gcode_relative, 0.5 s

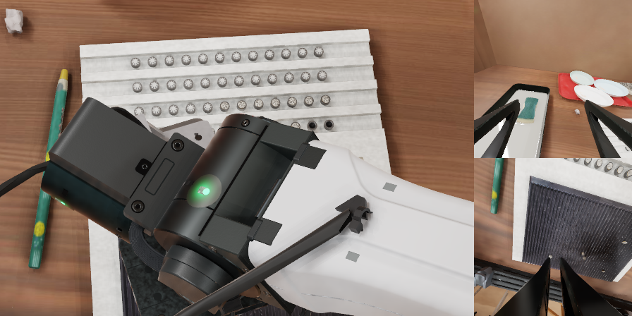R 138 -14 66, 5 4 -100, 35 -94 -1, 15. L 243 265 178, 100 5 -9, 6 -99 11, 95. Camera 4 8 730, 33 -7 -94, 1 -100 7

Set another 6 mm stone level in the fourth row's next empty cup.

T1 G91 G1 X-7.5 Y4.3 Z-5.3 A-1.0 B2.8 C-2.3 S14.6
